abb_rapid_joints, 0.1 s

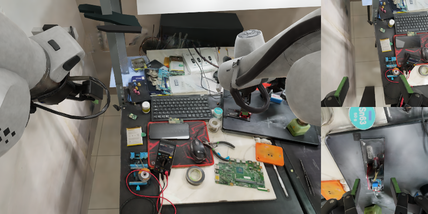R joints 18 28 -17 -113 -8 134 -62, 591 -328 88, -8 -24 -97, 95 -30 -1, 59. L joints -5 -63 -8 -161 -5 127 -8, 346 231 402, 48 -2 -88, 1 -100 3, 91. Camera 0 29 795, 64 0 -77, 1 -100 1
T_ROB_R: MoveAbsJ [18.0,27.7,-16.8,-112.9,-8.4,133.8,-61.9], vmax, fine, tool0;
T_ROB_R: g_MoveTo 59.2;
T_ROB_L: MoveAbsJ [-4.7,-63.1,-8.4,-161.0,-4.5,126.6,-7.7], vmax, fine, tool0;
T_ROB_L: g_MoveTo 90.6;

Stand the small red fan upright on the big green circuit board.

T_ROB_R: MoveAbsJ [18.0,28.6,-16.9,-113.6,-8.6,135.6,-61.5], vmax, fine, tool0;
